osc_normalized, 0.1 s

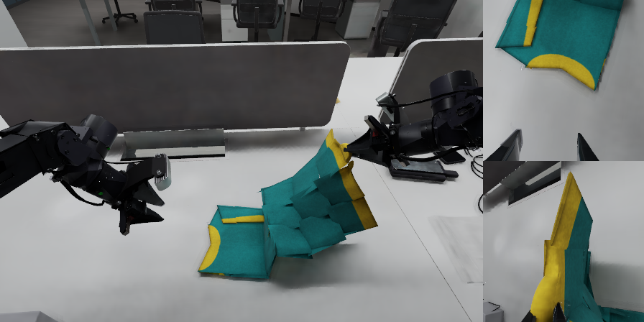R 351 -256 271, 49 61 -62, 0 -71 -70, 12. L 288 149 182, 8 -56 -83, -98 -17 2, 40. Camera -35 -5 621, 72 -4 -69, -6 -100 0

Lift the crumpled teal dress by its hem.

[0.029, -0.085, -0.065, 0.001, -0.024, 0.021, 1.00, 0.021, -0.074, -0.025, 0.006, 0.005, -0.037, 0.12]
